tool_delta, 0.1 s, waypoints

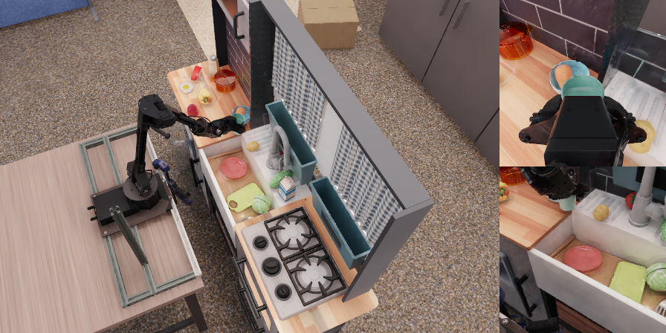R -52 1156 926, 42 60 68, 85 0 -52, 46. Camera 1214, 0 84 55, 100 1 0

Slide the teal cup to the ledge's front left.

R505527504505502496493
